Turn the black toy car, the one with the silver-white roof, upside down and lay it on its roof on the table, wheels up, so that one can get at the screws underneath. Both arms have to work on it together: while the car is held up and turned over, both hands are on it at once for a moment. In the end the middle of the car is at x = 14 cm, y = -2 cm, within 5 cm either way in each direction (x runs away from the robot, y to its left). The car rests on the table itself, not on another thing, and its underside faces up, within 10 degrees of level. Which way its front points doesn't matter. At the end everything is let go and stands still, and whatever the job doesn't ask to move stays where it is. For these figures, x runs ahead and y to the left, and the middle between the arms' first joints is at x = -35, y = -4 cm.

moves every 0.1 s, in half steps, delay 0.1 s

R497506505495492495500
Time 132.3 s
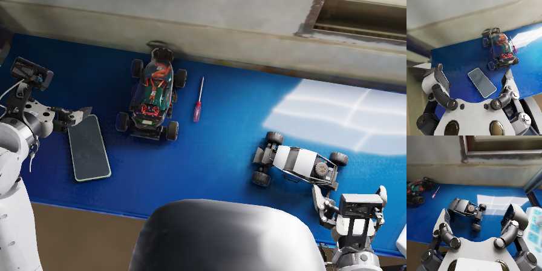C575 R569753297502527596600502497121e561730159 L427752343532559574592499461121e425743227

R493510507488482492500
R493514516486476489500
R492518520483472485500
R492520522482470483495
R492518524482470483495
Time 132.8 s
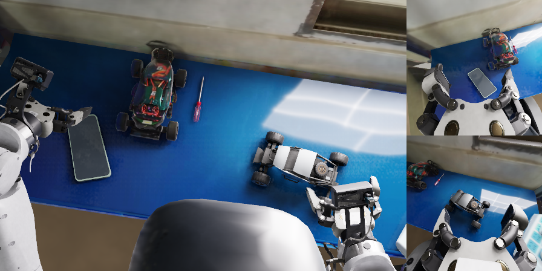C575 R566758299486540591598495517121e571732164 L427752343532559574592499461121e425743227

R492518524482470483495
R493516526482468483500
R490520524483468485500
R493518526483470485500
R492520524482470483500
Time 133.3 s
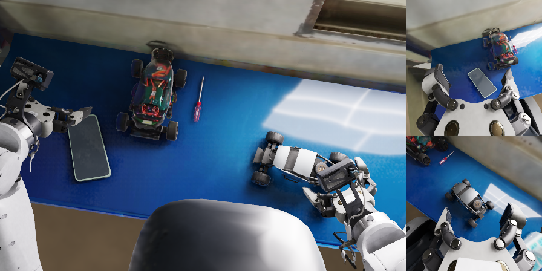C575 R563764303469558575588488546115e587735179 L427752343532559574592499461121e425743227

R492516524484470483500
R492516522483470485494
R494512520483470485494
R499504516490482490500
R501504514492484489500
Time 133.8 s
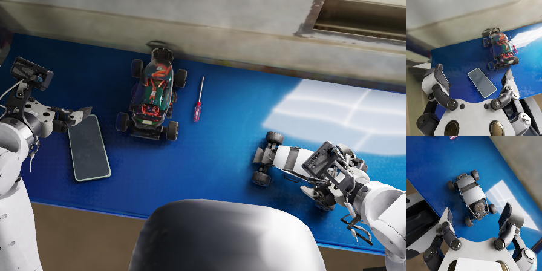C575 R560769307460573555571488569110e598734198 L427752343532559574592499461121e425743227

R496510509486478489500
R498504513490482492500
R501502514490480490500
R498508509483474485500
R498504513483470485494e535458583
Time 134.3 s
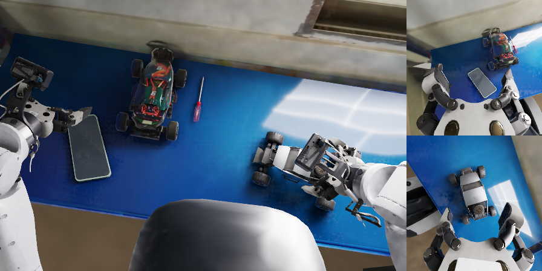C575 R559771308458583537555491583110e602732211 L427752343532559574592499461121e425743227

R500500512483470485494e535450583
R512500510484474483494
R506498511487478488500
R502498508493490495500e509476535
R499496506e511482514
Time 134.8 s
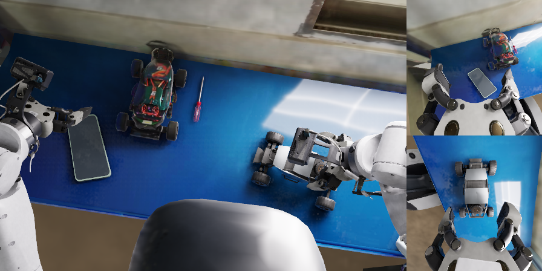C575 R559772310461591515534500594102e606724227 L427752343532559574592499461121e425743227

R505498503
hold
hold
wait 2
R493514503
R485524507
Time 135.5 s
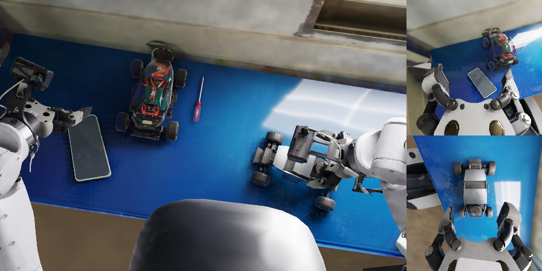C575 R559772311462591514534499594102e608722229 L427752343532559574592499461121e425743227

R484522501
R486520501e514482508
R488520502500498500500e518474511
R500516502
R498512502
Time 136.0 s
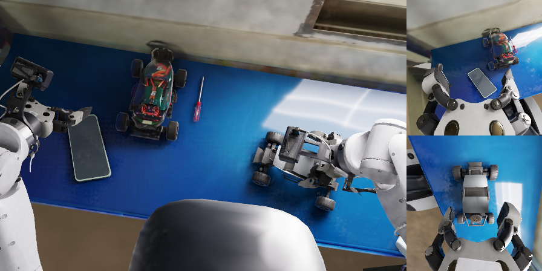C575 R556777311461591514533500594102e608721230 L427752343532559574592499461121e425743227

R494512503
R492512502500500500492e508484509
R492514500500500500492e512482508
R504508501500498498460
R502504502500500500460
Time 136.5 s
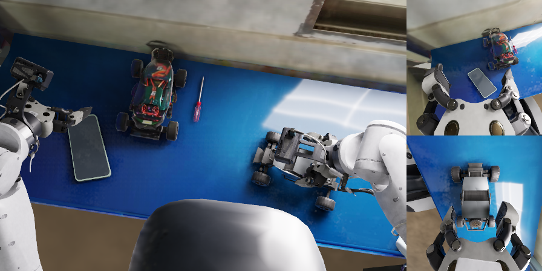C575 R554780312462591514533499594089e609719232 L427752343532559574592499461121e425743227

R500500502500500500460
R498500500500500500460
R500502500500500500460
R498500500500500500460
R498490500 L510500498495502493500
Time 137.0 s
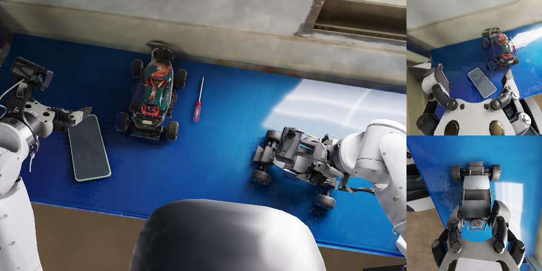C575 R555781312462591514533500594068e609719232 L427752343532559574592499461121e425743227

R498478500 L518500499491504485500
R496464503498506509490 L533496500488504480500
R497454505493512516490 L544498497483504477500e469494516
R500452510488518521490e518472507 L553496498485506474500e460492512
R496454513487522525490e516472507 L548502495484508479500
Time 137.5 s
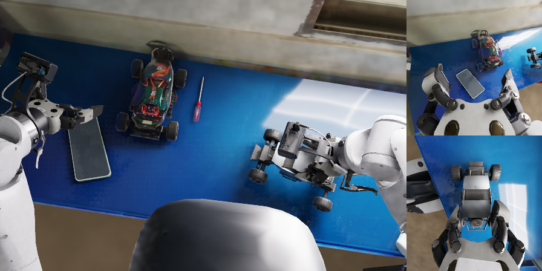C575 R553774311454588511538508592068e610717232 L436752342545560566589479459121e423743230

R496456513487524525490 L550504494481508477495
R491458514485522525490 L553498498485508474495e475492517
R487458517485522525490 L555498497485506474500e466490513
R483458520485524527490 L550504494481506477500
R479462518485522527490 L552502496483508475500
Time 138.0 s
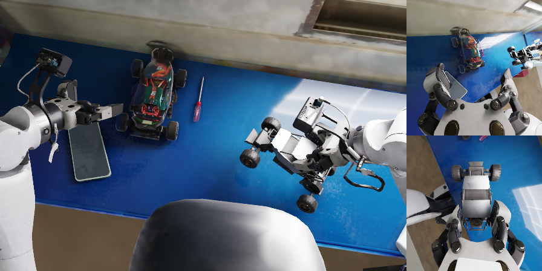C575 R550764314437577510552532579068e612714234 L450752340562557554578453460116e417741234

R477466519485522527490 L553500498485508474500e483492516
R473470519485522527490e499498504 L554500496483506475500e474490513
R471472520485522529490e499500504 L548506495481506477500
R472476522483522528490 L552502496483508475495
R468478523483522528490 L554502496483508475495e493494516
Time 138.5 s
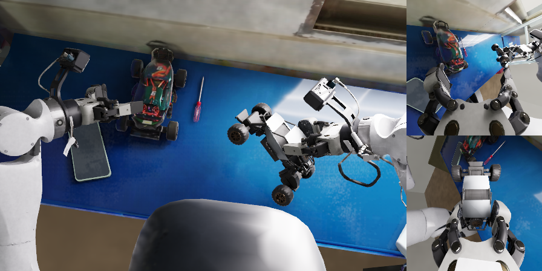C575 R543756319421560514555557561068e611714235 L464752339578548541562430464115e416740238

R463482521485522527490 L554500496483506475495e484492513
R464484523485522527490 L548506495483506477500
R464486523483522530490 L552504496483506475500
R464486523483522530490 L556502495483506475500e503496518
R463490521483522530490 L556502495483508475500e496494519
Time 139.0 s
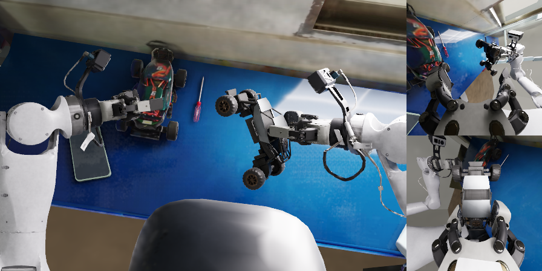C575 R535752325412542524548578540068e607719235 L478752337589533530541413474110e418740242

R463490521483522530490 L550508494483508477500
R463494521483522528490 L550506496483506475500
R463494521485522527490 L552502496483506475500
R476496513491512518490 L532500498491504485500e497494515
R479496508493510516490 L528500499493504487495e489492514
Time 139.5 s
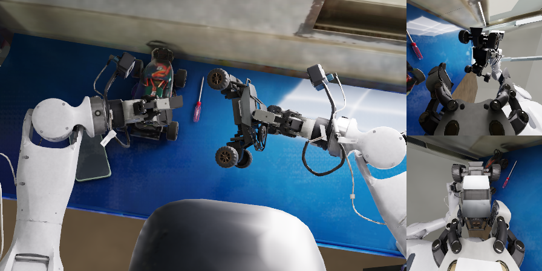C575 R526750330410525536534592520068e602725233 L491752336596516521519403486110e422739246

R480494514491514518490 L526506497489504488495
R478496510491512516490 L530506498489504488500
R483494507494508511490 L524500499494504489500
R487492509494508513490e480520492 L518498499494504489500
R489494508493510516490e479522488 L516500499492504489500e494494513
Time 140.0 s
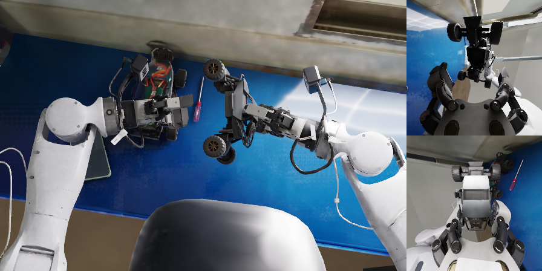C575 R522750333412518543524597510068e599729232 L497752336598507518509401492106e423739249

R487496507493512516490 L518500499491502487500e492494514
R489496506492512514490 L514504497492502489500
R491494504496506509490 L508504498495502493500
R493494503494508513490 L510500500494504491500
R495494507491514518490 L512498500491504485500
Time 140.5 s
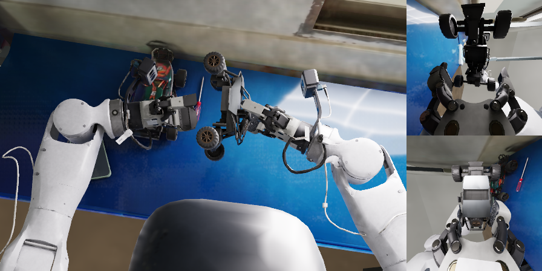C575 R520750335414511550514599502068e595733229 L500752335599499515499400499106e423738251

R496498503494508511490 L508498500494502489500e500494512
R496496499 Le491496508
R500494502
R500494502
R500494502
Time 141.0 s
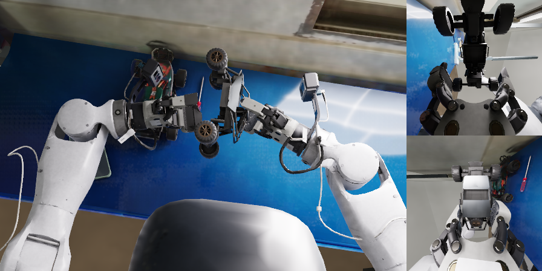C575 R519750335416508554508600498068e594735228 L501752335599493514493400502106e424737253

R500494500
R500496500
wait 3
L523500502
L540498504
L537496501
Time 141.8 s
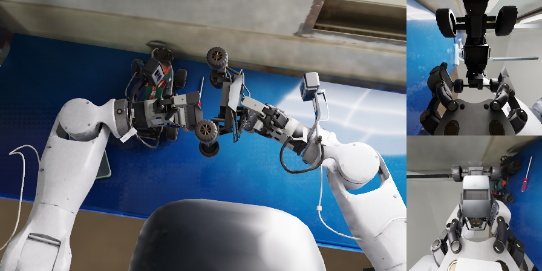C575 R519750335416507554508600498068e594735228 L503752336599494514493400502106e425737254

L529496502
L527498503
L529498501e502496510
L522498500e498496509
L516502499
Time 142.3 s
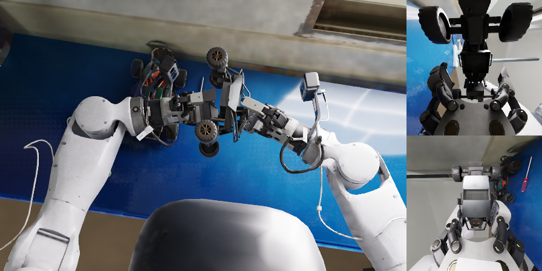C575 R519750335416507554508600498068e594735228 L511751337599493514493400502106e428737256

L512500500
L514498499500500500488
L516498499500502500488
L516498499500502500493
L510498500500500500460
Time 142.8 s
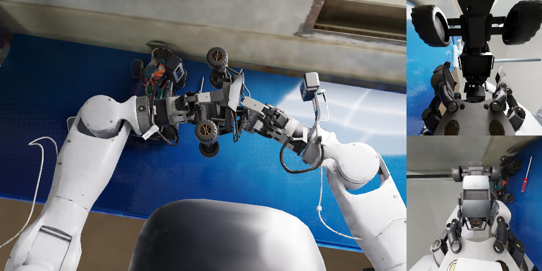C575 R519750335416507554508600498068e594735228 L513751337599494514493400502095e428736257

L508500498500500500460
L506500497500500500460
L506502497500502500460
L506502497500502500460
L504502497500500500460
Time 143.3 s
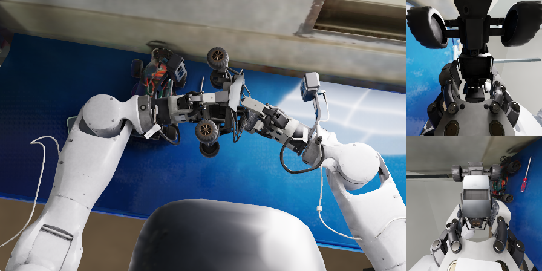C575 R519750335416507554508600498068e594735228 L514751337599493514493400502067e429736257

L503502495
L503500495
L504500497
L504502497
L504502497
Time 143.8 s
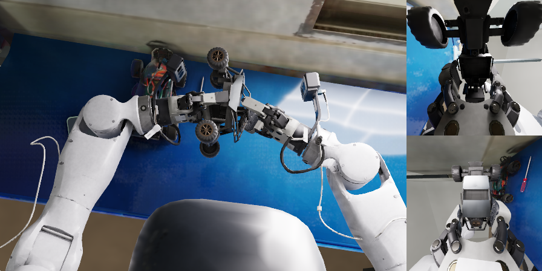C575 R519750335416507554508600498068e594735227 L514751337599493515493400502067e429736257

R498500500500500502490 L504502497
R498500500501500504490 L504504497501502504490
R498504500502502510490 L502506498502504510490
R498508500505502513490 L502508498505504513490
R502514498506502519540 L502514498505504517490
R505518495507502523540 L500516500504504522490
R516516489503502514540 L498518502508504529490
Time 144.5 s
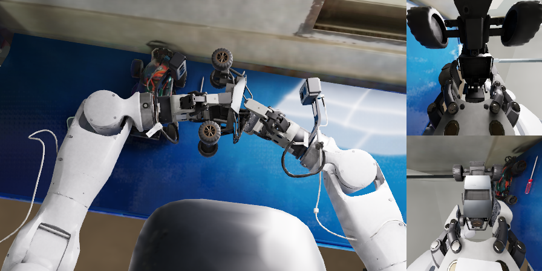C575 R520752335416495555495600503083e591737227 L515754337599504512504400499067e427735258

R531518484496502503520 L495514505512504530490
R546512477498502498506 L496512509512504532490
R552510472 L494518509513504534490
R549508470497500494500 L496516509515504534490
R547506470497500493500 L496518509513504534490
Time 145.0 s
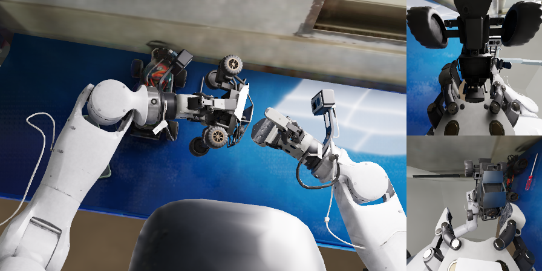C575 R527752330417490555491600504113e593737222 L514761337594533510534407490067e423733261

R546504473497500493500 L497518507513504534490
R542504475497500493500e522490469 L498518509513504534490
R539504478496500491500e519490472 L497520507513506534490
R535502481497500493500 L498520509513506534490
R531502482497500493500 L497520507513506536490
